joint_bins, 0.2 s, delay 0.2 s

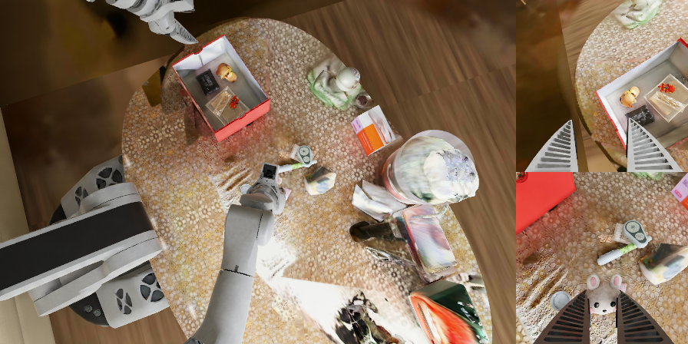R joints -3 -34 -73 -86 51 -62 -1, 530 -85 101, 26 18 -95, 77 -63 9, 40. L joints -50 79 129 -111 -90 42 25, 518 411 242, 42 11 -90, -34 -90 -26, 75. Camera 432 -170 1118, 8 14 -99, 90 -44 1

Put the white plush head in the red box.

124 157 126 137 95 147 139 61 128 128 128 128 128 128 128 162
